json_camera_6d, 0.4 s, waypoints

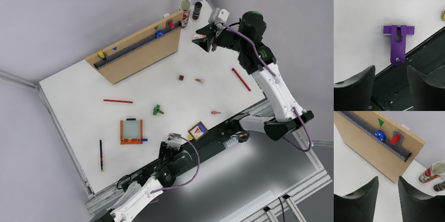R 115 -290 652, -89 -38 27, 38 -92 -2, 32. L 13 205 880, 5 -40 92, 98 17 3, 54. Camera 958, 1 -12 -99
{"right": {"position": [0.115, -0.290, 0.652], "rotation": [-0.259, -0.082, -0.962, 0.383, -0.923, -0.024], "gripper": 0.032}, "left": {"position": [0.013, 0.205, 0.880], "rotation": [0.170, -0.900, -0.402, 0.984, 0.174, 0.025], "gripper": 0.054}}

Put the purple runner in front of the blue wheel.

{"right": {"position": [0.115, -0.290, 0.652], "rotation": [-0.259, -0.082, -0.962, 0.383, -0.923, -0.024], "gripper": 0.032}, "left": {"position": [0.024, 0.208, 0.881], "rotation": [0.162, -0.895, -0.415, 0.982, 0.187, -0.020], "gripper": 0.054}}
